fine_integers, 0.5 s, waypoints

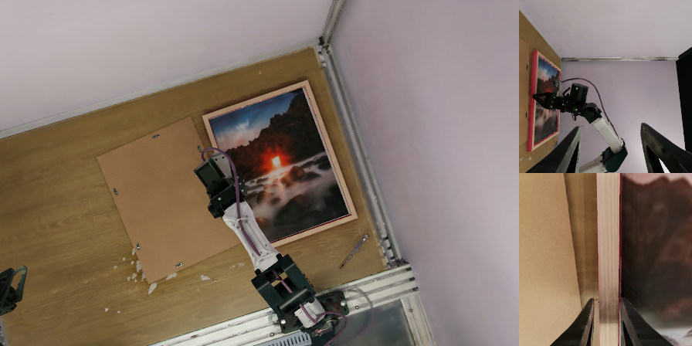R 429 -179 29, 27 -2 -96, 3 -100 2, 13. L 350 295 322, 58 -81 0, 2 1 100, 38. Camera 331 -248 1233, 8 -2 -100, -29 -96 0
42878,-17881,2866,30912,472,4322,1277,34991,29523,32172,15088,5027,4712,3804

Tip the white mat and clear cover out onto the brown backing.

42243,-17535,12947,34482,41,4306,0,35013,29534,32137,15093,5033,4696,3792
